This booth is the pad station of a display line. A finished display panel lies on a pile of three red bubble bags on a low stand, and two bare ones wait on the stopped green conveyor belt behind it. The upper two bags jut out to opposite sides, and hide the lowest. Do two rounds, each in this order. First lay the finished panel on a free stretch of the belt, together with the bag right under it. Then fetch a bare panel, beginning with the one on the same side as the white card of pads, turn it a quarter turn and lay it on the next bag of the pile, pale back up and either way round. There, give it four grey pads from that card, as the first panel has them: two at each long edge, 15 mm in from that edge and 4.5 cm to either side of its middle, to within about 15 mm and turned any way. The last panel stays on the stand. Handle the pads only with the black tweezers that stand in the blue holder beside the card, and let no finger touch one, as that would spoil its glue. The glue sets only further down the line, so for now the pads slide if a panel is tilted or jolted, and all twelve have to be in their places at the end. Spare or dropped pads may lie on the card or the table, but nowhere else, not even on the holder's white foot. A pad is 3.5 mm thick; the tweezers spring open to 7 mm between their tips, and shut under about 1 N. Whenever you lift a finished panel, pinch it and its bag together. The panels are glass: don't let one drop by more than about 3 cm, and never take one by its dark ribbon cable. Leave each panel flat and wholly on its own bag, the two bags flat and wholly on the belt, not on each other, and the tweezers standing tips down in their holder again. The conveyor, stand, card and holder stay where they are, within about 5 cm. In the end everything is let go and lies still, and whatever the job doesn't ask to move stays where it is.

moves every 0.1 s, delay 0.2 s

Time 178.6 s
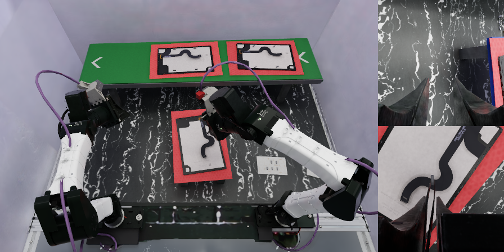C559 R512684356453574548573502569008 L438690380536555575584446499022

R467508515501490500493
R478509511500494499493
R484510510500496499493
R485510510500498499493
R485508510501498500493
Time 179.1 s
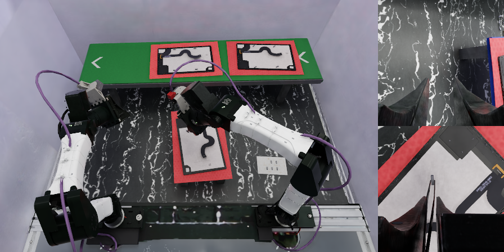C559 R497694362453580538563500578008 L438690380536555575584446499022

R486505510501498501493
R487495509503498503493
R488491509503498504493
R489491508503499504493
R489491508503499504493
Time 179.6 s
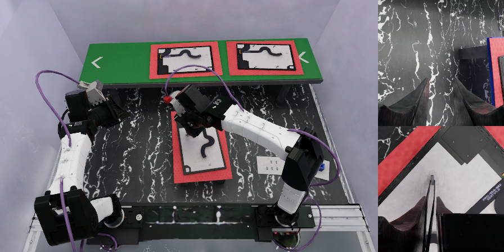C559 R496700362457583534562500579008 L438690380536555575584446499022

R489491508503499504493
R489491508503499504493
R490491508503499504493
R493491506503499503493
R496492503502499503493
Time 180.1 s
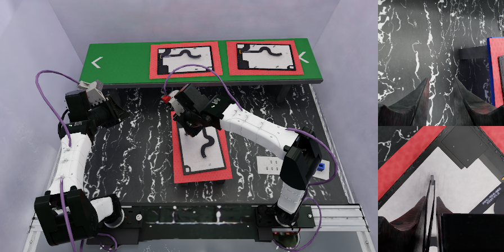C559 R494700363456583534562500579008 L438690380536555575584446499022

R499492501
R501494500
R502495500
R503495500
R503496500
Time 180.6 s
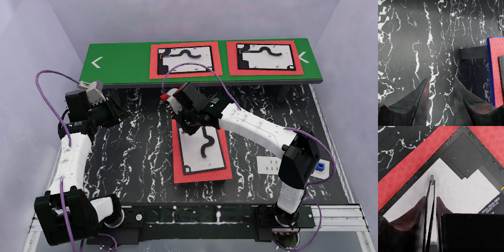C559 R492699365454581535561500580008 L438690380536555575584446499022

R503497499
R503497499
R503497499
R503497499
R502497499
R502498498
R502499499
R502501499
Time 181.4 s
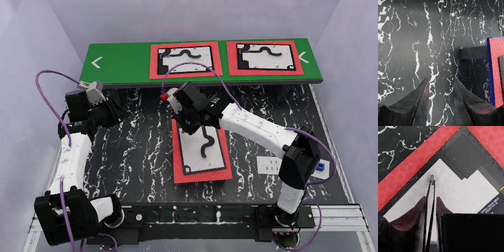C559 R492699365453581535560500580008 L438690380536555575584446499022

R502502499
R501502499
R501502499
R500502500
hold
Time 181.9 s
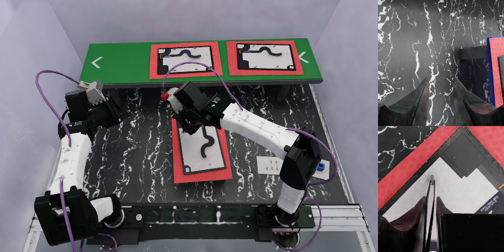C559 R492698364453581535560500580008 L438690380536555575584446499022

hold
R499504500
R498507500499500498493
R498509501
R497512501
R497513501
R497513501
R497513501
R497513501
R497513501
R497513501
R497513501
R497513501
R498511500
R499505500
R499503500
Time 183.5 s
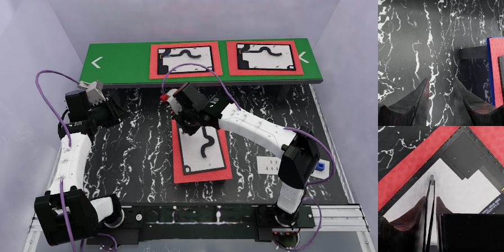C559 R492700365454582535560500580008 L438690380536555575584446499022

R499503500
R499503500
R499503500
R499503500
R499503500
R499503500
R499503500
R499503500
R499503500
R499503500499500499514
R499503500498501500500
R499502500
R505503497497501498490
R508504494496501496489
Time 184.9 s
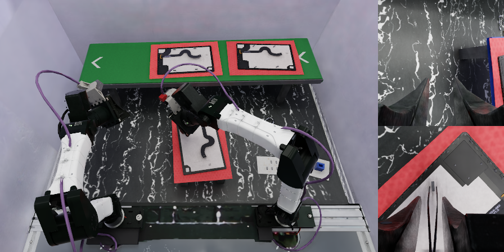C559 R490700366452580536560500580020 L438690380536555575584446499022

R509504494496501496491
R509504494496501496500
R508504494496501497500
R507503496497501497500
R507503496498501498500
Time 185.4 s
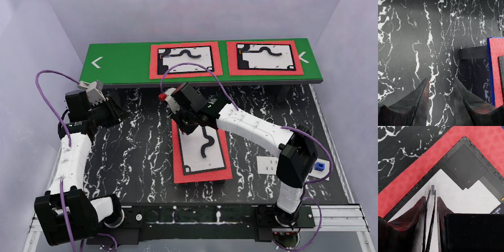C559 R490700366452580536560500580009 L438690380536555575584446499022

R506502497
R503502499
R503501499
R503501499
R503501499
R503501499
R503501499
R503501499
R503501499
R503501499
R503501499
R503501499500499499515
R503501499500499499515
